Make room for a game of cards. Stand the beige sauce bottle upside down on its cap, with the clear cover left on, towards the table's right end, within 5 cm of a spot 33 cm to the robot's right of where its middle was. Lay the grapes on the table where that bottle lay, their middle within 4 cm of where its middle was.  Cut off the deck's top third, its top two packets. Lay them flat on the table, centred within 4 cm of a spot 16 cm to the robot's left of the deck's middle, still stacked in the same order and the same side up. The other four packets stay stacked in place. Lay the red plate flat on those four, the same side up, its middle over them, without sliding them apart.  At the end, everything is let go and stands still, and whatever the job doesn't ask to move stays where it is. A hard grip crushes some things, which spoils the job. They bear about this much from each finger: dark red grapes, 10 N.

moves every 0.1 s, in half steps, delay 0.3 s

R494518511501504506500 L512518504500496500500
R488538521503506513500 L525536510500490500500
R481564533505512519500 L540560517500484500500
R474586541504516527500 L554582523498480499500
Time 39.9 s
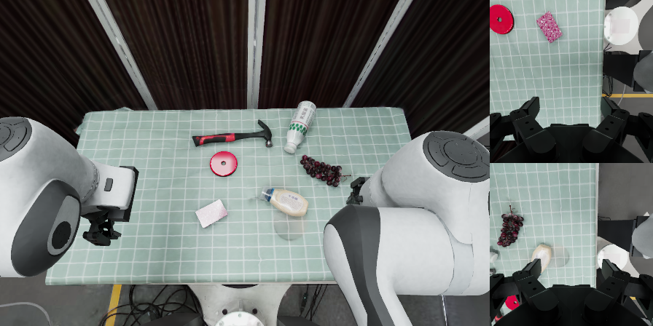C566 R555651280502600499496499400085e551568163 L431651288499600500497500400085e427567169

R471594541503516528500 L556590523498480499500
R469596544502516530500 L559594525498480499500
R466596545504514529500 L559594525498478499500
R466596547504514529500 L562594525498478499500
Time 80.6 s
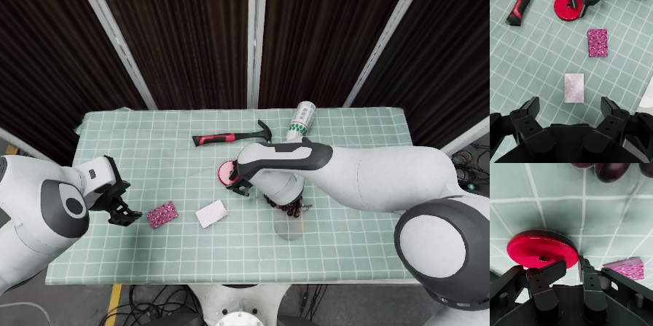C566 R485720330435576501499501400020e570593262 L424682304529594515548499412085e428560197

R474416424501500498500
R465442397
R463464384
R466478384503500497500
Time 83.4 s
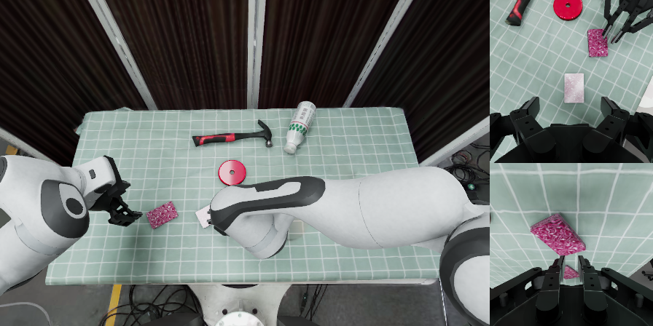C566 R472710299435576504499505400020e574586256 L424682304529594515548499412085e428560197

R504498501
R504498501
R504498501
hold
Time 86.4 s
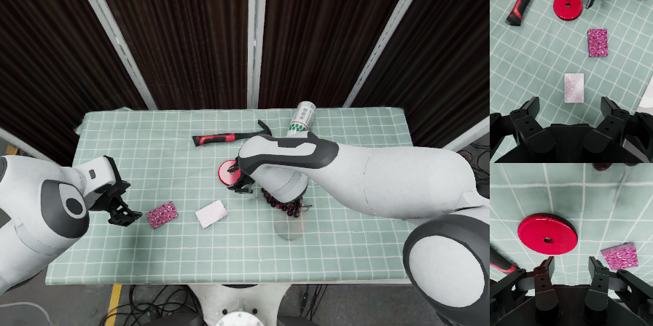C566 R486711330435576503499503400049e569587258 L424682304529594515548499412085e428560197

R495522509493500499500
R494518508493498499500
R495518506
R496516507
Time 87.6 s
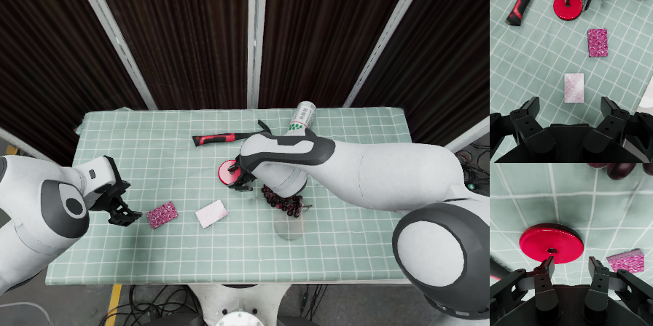C566 R486716333435576500500499400049e569591261 L424682304529594515548499412085e428560197

R501496498
R501496498
R501496498
R501496498
R501496498
R501496498
R501498498
R503498497
hold
R501500496
R501500496
R501500496
R501506496
R501510496
R501514496
R501518498
R502522501
R502524504
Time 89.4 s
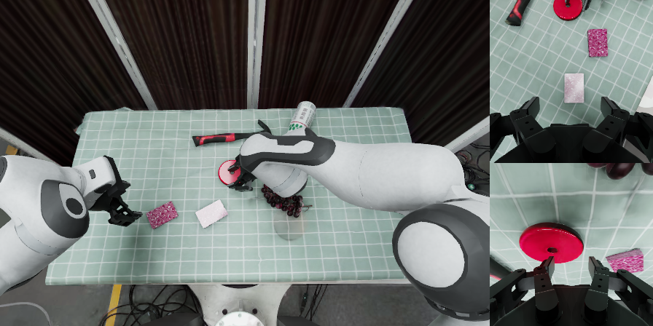C566 R486715332435576499500499400049e569590261 L424682304529594515548499412085e428560197

R502524504
R501526506
R498524506
R496522507
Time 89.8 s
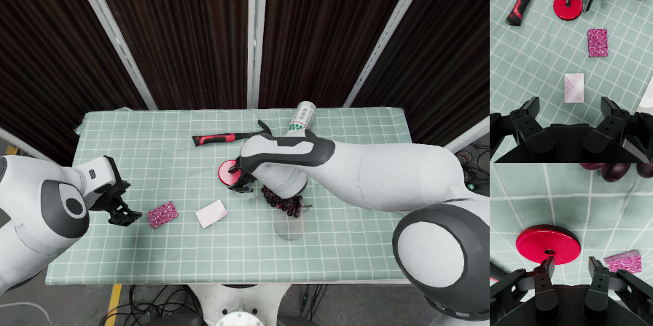C566 R487716331435576499500498400049e569590261 L424682304529594515548499412085e428560197

R498520509
R498520509
R498518512
R497514510
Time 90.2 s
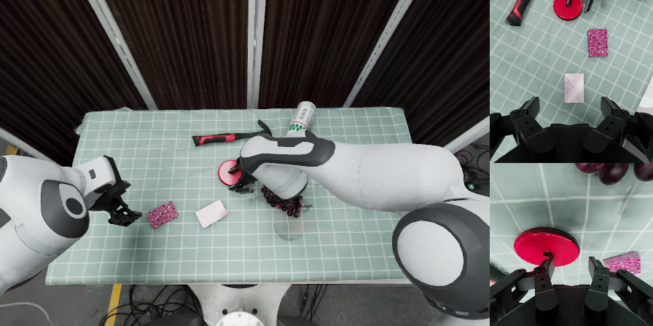C566 R487717331435576498500498400049e569591262 L424682304529594515548499412085e428560197

R498512509
R499510507
R502508504
R503504503
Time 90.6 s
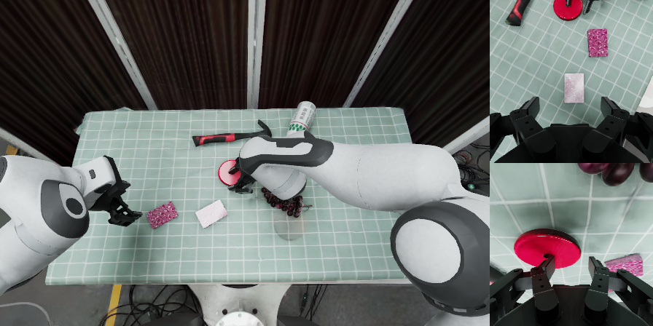C566 R486718332436576499500499400049e569592262 L424682304529594515548499412085e428560197

R507502501
R507500501
R508500499
R508500499
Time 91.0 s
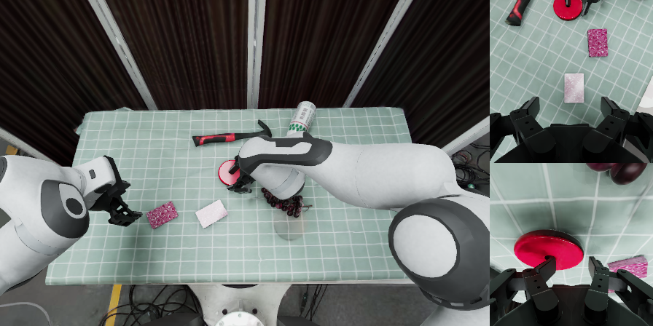C566 R485719332435576500500499400049e569593263 L424682304529594515548499412085e428560197

R507498501
R507496501
R507492501
R507490501
R506488502
R506486502
R506486502
R506486502
R507486501
R506486499
R506486499
R506486499
R506486499
R504488498
R501488496
R499492494
R498494493
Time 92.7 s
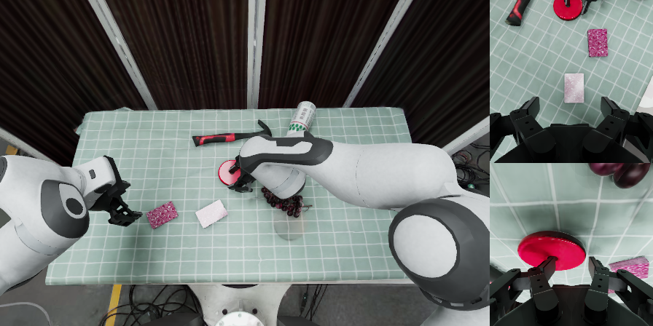C566 R486718333435576500500500400049e569593263 L424682304529594515548499412085e428560197

R498494493
R498494493
R498494493
R498496493
R498498493
R498500496
R498500496
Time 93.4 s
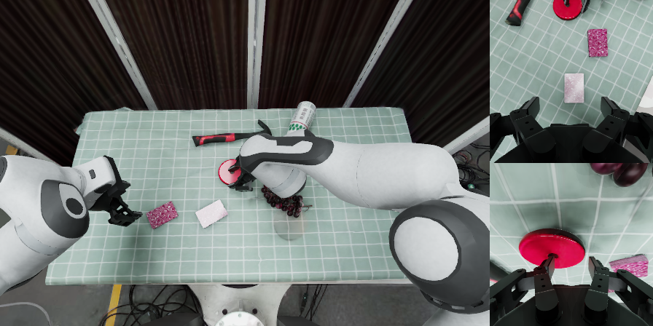C566 R486718333435576500500500400049e569592263 L424682304529594515548499412085e428560197

hold
hold
hold
hold
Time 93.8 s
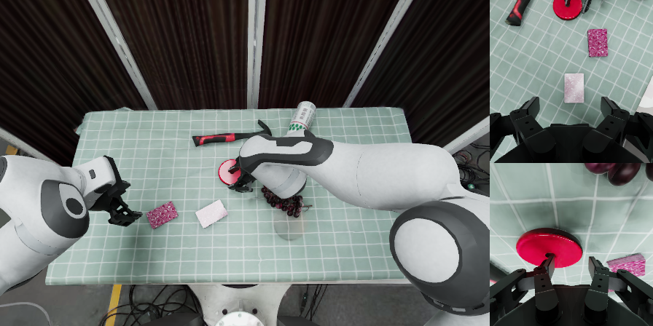C566 R486718332436577499500499400049e568592262 L424682304529594515548499412085e428560197

R497498503
R498498506
R498498506
R496500507
R496500507
R496500507
R496500507
R496500507
R496500507
R498500506
R496500505
R497502503
R497502500
R497504500
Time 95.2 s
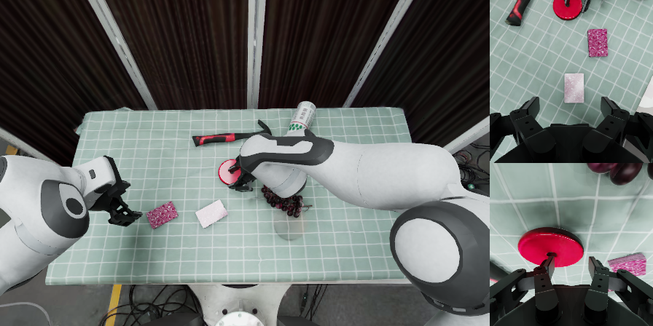C566 R486717333435576500500500400049e568592262 L424682304529594515548499412085e428560197

R497504500
R497504500
R499504502
R500504500
R502504501
R502504501
R502504501
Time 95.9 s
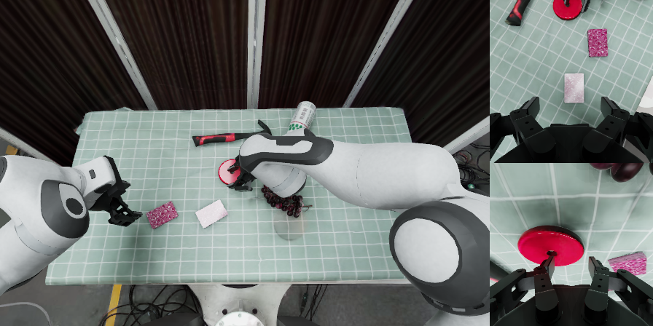C566 R486717333435576499500499400049e568592262 L424682304529594515548499412085e428560197

R503502503
hold
hold
hold
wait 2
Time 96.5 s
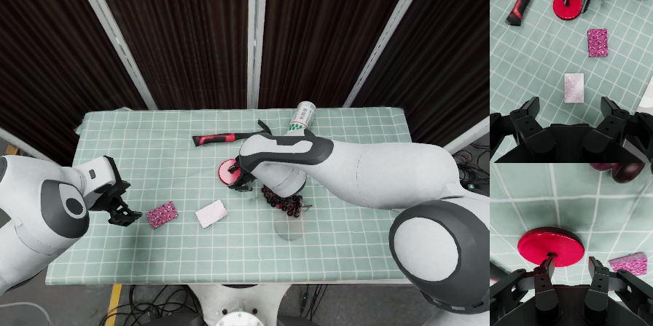C566 R486717333435576500500499400049e568592263 L424682304529594515548499412085e428560197

R500502500
R500504500
R500506500
R500508500
R500510500
R500510500
R500508503
R500506503
R499504504
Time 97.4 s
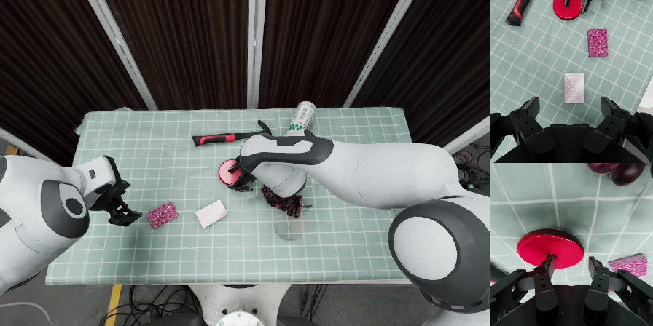C566 R486718333435576499500499400049e569592263 L424682304529594515548499412085e428560197

R499502504
R499502504
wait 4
R502504501503502500471
R502504501503502500471
R500504497502502501475
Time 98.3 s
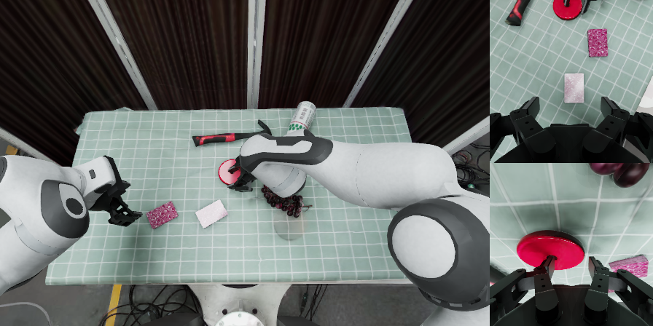C566 R486719333435576499500499400049e569593263 L424682304529594515548499412085e428560197

R499504494499500502480
R499504494499500502480
R499504494499500502480
R499504494
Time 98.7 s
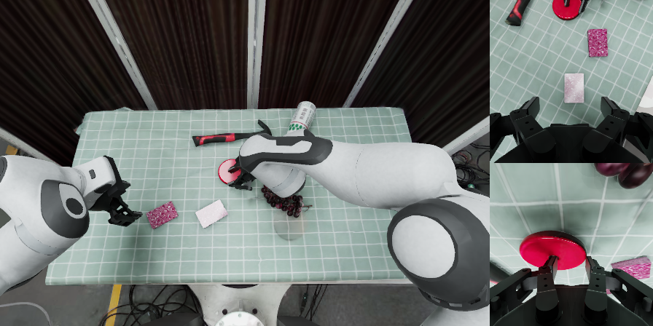C566 R486718334436576501500500400040e568592263 L424682304529594515548499412085e428560197

R499504494
R499504494
R499504494
R499504494
R499504494
R499504494
R499504494
R499498494
R498490493
R498472493
R498456493
R498430490
R496404486
R487402459500502500490
R479412428
R481432415
R480454401498502496490
R481468397
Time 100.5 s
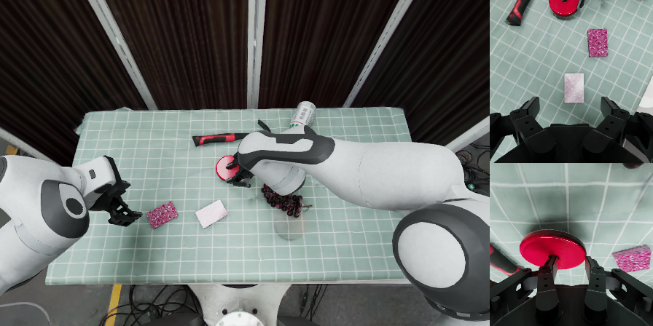C566 R483711334434575502500503400039e568589260 L424682304529594515548499412085e428560197

R479474395503502497490
R479478393
R479480395
R483480404504502498490
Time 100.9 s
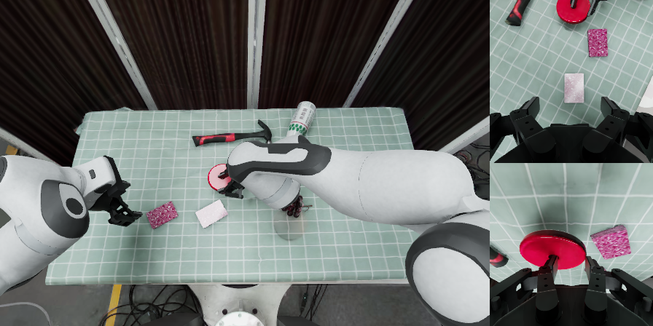C566 R478707321435576502500502400039e567584255 L424682304529594515548499412085e428560197

R491482426
R497486438
R498492449
R495494455
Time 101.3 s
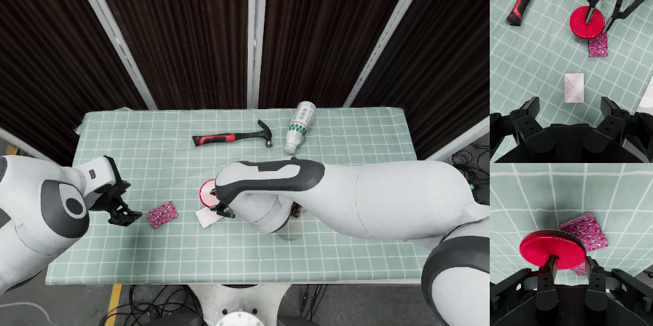C566 R473707308435576503500504400039e568582253 L424682304529594515548499412085e428560197

R494496459
R493494464502502501490
R494492472
R496496479
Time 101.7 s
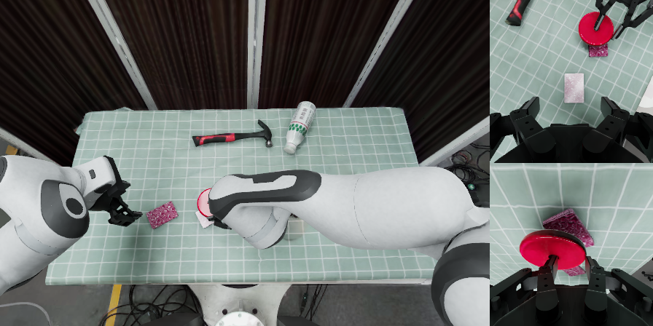C566 R472707303436577504500505400039e569582253 L424682304529594515548499412085e428560197

R498500483
R500504484
R498506483
R497504485
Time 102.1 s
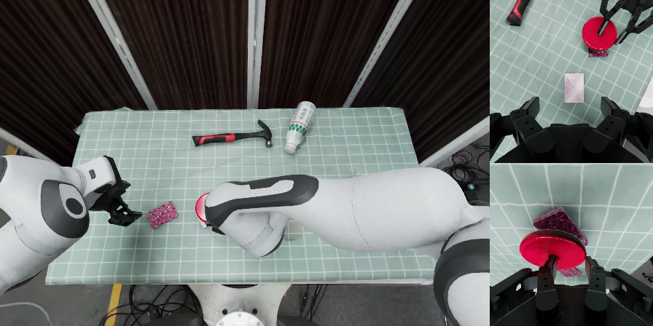C566 R471708299436577505500506400039e570583254 L424682304529594515548499412085e428560197

R497500487
R499496489
R501492493
R501492493
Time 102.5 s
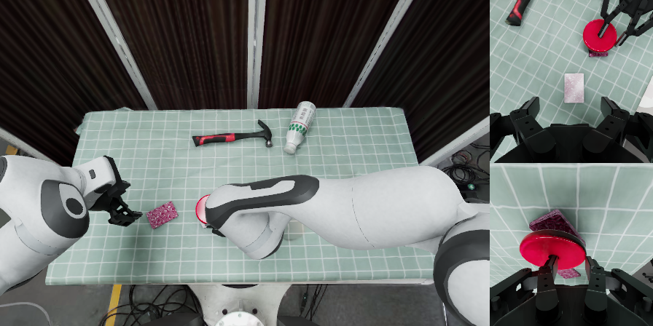C566 R470710298436577505500506400039e571586256 L424682304529594515548499412085e428560197

R501490493
R501490496
R503492497
R504496498
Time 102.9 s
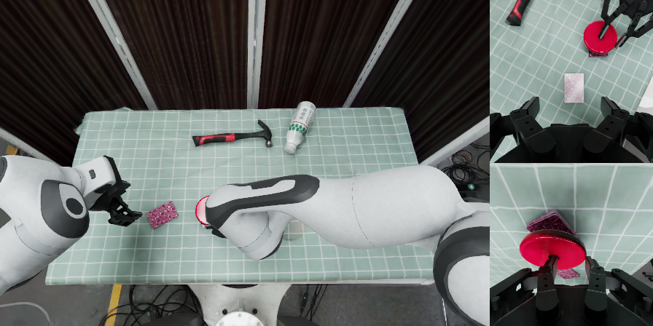C566 R470710298436576505499505400039e572586257 L424682304529594515548499412085e428560197

R507498498
R504500498
hold
hold
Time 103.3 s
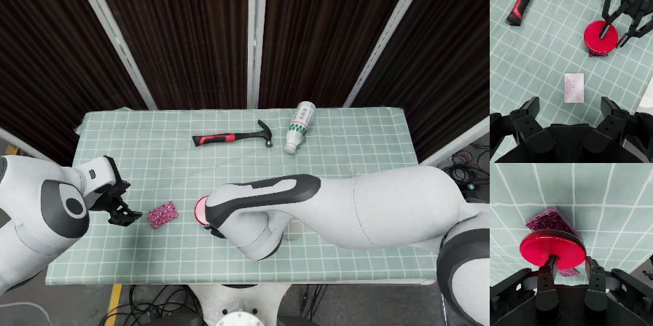C566 R470709298435576505499505400039e572586256 L424682304529594515548499412085e428560197

hold
hold
hold
hold
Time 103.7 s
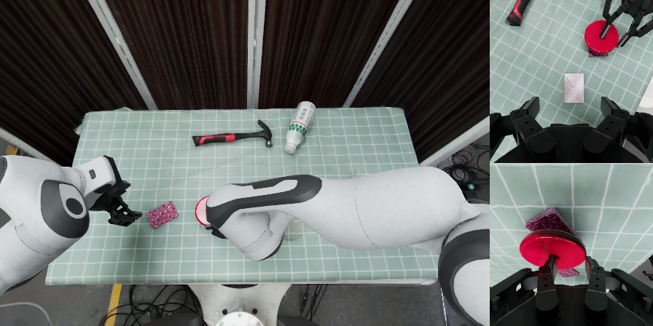C566 R470709297435576505499505400039e573586256 L424682304529594515548499412085e428560197

hold
hold
hold
R498506499
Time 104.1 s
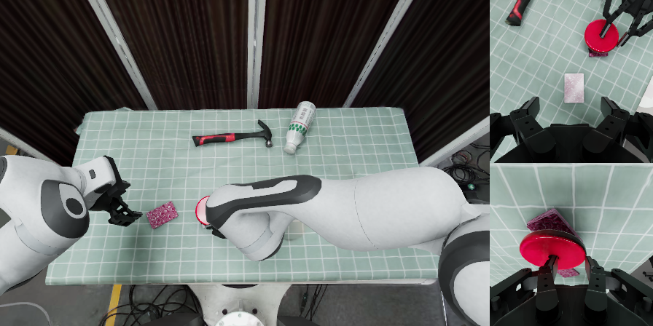C566 R471709297436576505499506400039e572586256 L424682304529594515548499412085e428560197

R498512499
R500522500
R499534502
R500538503
R499540504
R495534506
R492530509
R491522511
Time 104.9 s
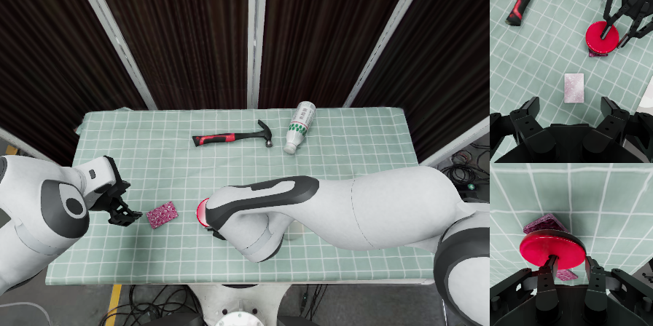C566 R471712296437577504499505400039e572587257 L424682304529594515548499412085e428560197

R491516514
R491514514
R491512514
R493512512502498504514
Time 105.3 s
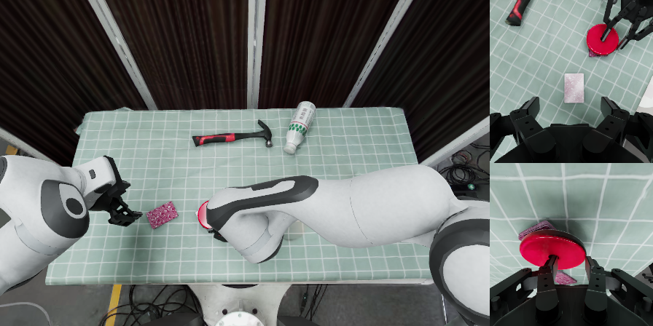C566 R472714296437577504499504400039e573589259 L424682304529594515548499412085e428560197

R492510509502498504508
R494508508500498503508
R499508502
R504502495
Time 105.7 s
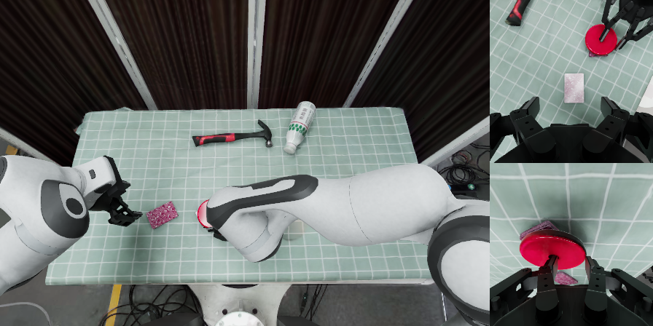C566 R471715297436577504499505400046e573591260 L424682304529594515548499412085e428560197

R505492494
R508476494
R511460493
R525420492
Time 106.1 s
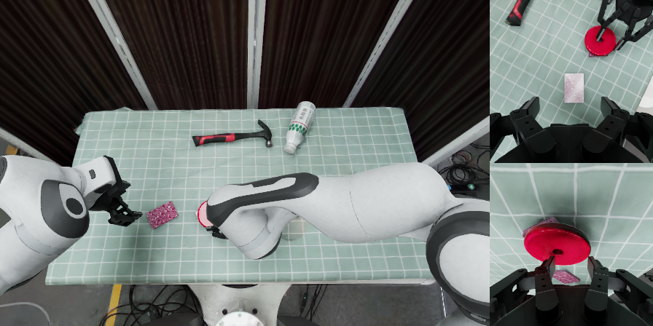C566 R470715298435576505499506400047e574591260 L424682304529594515548499412085e428560197

R543386489
R556384481497502495500
R567404472496502489500
R560454461493502484500
R545492457490502484500
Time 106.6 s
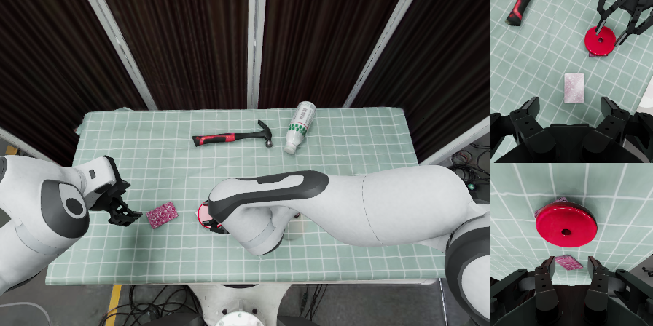C566 R470700302430571506500508400047e575584253 L424682304529594515548499412085e428560197

R531514458489502486500
R520518462489504488500
R517514467489504491500
R515512469489504494500
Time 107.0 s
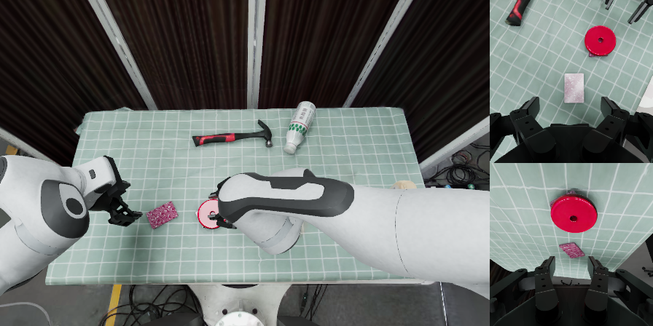C566 R475693301433574507501510400047e575574240 L424682304529594515548499412085e428560197

R515510476492504494500
R516506487497502495500
R511504496
R504500501
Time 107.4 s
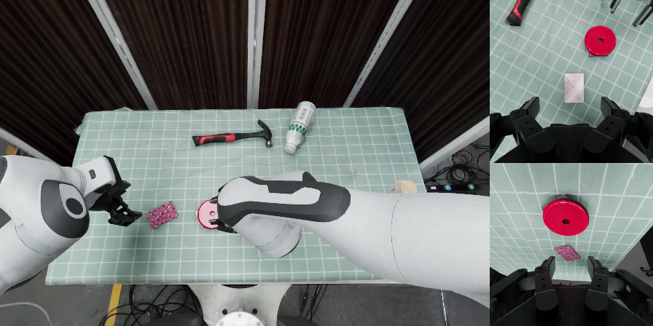C566 R476694297434575504500506400047e573572238 L424682304529594515548499412085e428560197

hold
R497498503
R496498502
R496498502
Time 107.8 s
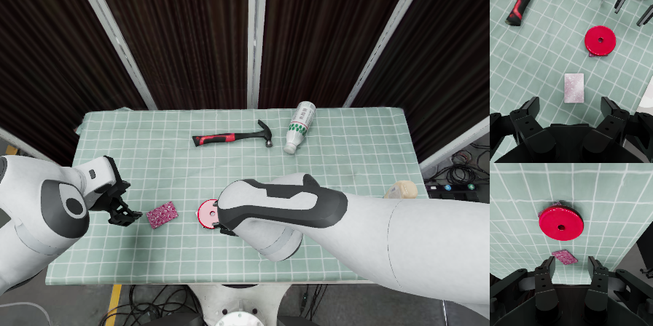C566 R477695297436576504499505400047e571571236 L424682304529594515548499412085e428560197

R496498502
R496498502
R496498502
R496498502
R496498502
R496498502
R497498503
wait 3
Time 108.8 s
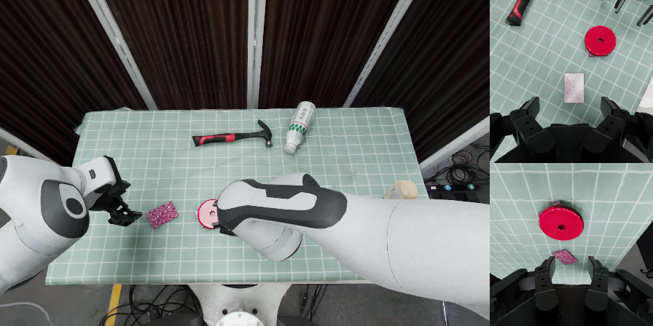C566 R477694297435576504499505400047e571571236 L424682304529594515548499412085e428560197

hold
hold
hold
hold
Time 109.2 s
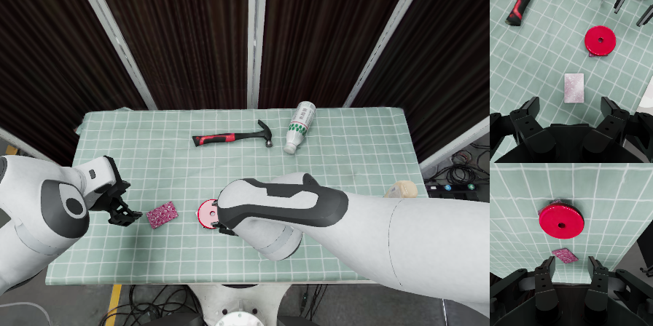C566 R477694297435576504499505400047e571571237 L424682304529594515548499412085e428560197

hold
hold
hold
hold
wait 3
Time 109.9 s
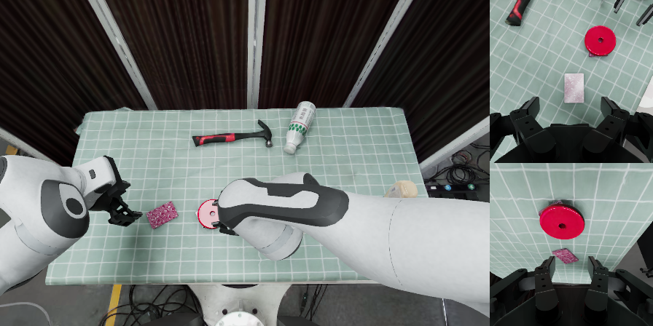C566 R477694297435576504500505400047e571571237 L424682304529594515548499412085e428560197

hold
hold
hold
hold
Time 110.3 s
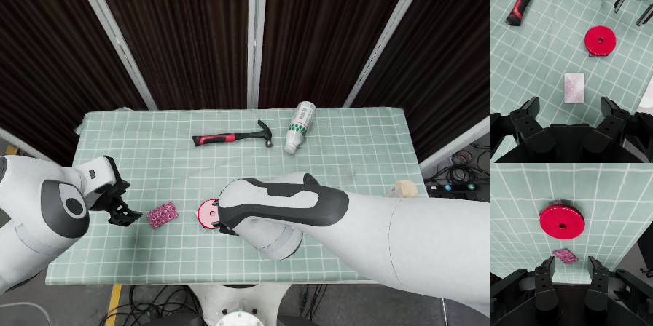C566 R477694297435576504500505400047e571571237 L424682304529594515548499412085e428560197

done
